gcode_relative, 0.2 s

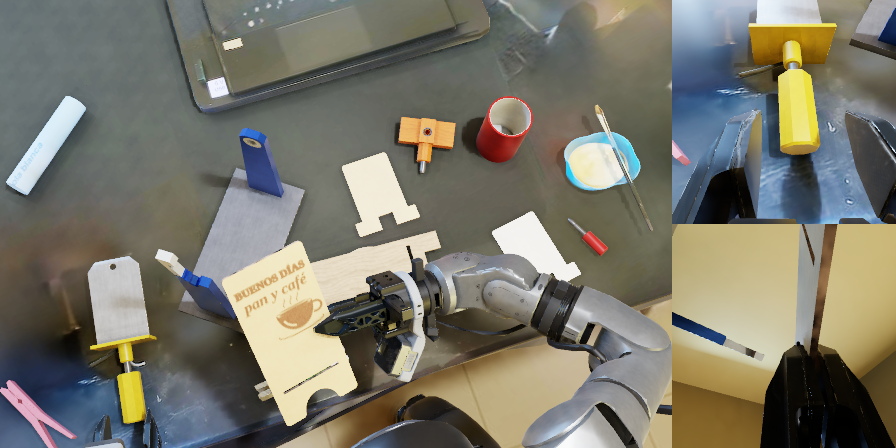R 224 -20 190, 16 95 26, -67 -9 74, 3. L 260 226 46, 85 -33 -42, -34 -94 3, 46. Camera 96 35 979, 26 -15 -95, -49 -87 0

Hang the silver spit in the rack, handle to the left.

T1 G91 G1 X0.1 Y0.1 Z0.3 A0.0 B0.0 C0.0 S0.0
T2 G91 G1 X-1.1 Y0.0 Z-5.6 A1.1 B-1.0 C1.2 S47.2
